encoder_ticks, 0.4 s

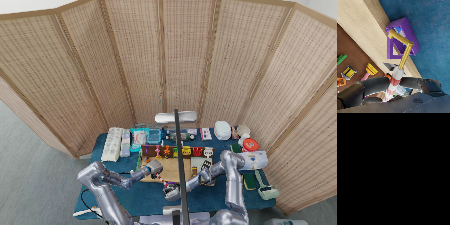R joints 81 -74 2 -104 -131 23 -63, 271 27 125, 71 21 -67, -65 56 -51, 13, tips -9 103 111, -23 123 133, -28 81 85, -45 82 78, -63 85 73. L joints -74 -54 4 -120 44 37 35, 346 104 157, -24 -11 -97, 72 -69 -10, 20, tips -5 94 117, 14 117 145, 16 84 79, 34 90 74, 51 88 66. Camera -105 22 1252, 69 -2 -73, -5 -100 -2
2965,1201,2068,870,558,2310,1336,13,-9,103,111,-23,123,133,-28,81,85,-45,82,78,-63,85,73,1211,1435,2096,687,2546,2467,2450,20,-5,94,117,14,117,145,16,84,79,34,90,74,51,88,66

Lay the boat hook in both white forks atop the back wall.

2965,1201,2068,870,558,2310,1336,0,-10,102,112,-23,123,133,-28,82,85,-45,82,78,-63,85,73,1203,1413,2106,665,2519,2508,2478,27,-5,94,117,14,117,145,16,84,79,34,90,74,51,88,66
